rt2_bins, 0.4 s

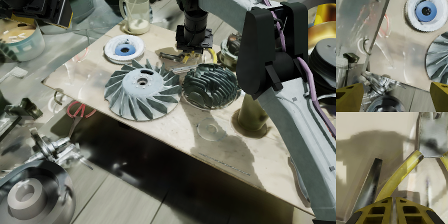R 557 -116 18, 35 -7 -93, -11 -99 3, 3. L 408 220 196, 48 -7 -87, -15 -99 0, 71. Camera -69 -40 475, 65 -1 -76, 2 -100 3

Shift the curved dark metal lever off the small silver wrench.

0 128 129 128 128 127 128 250 128 128 128 128 128 128 63
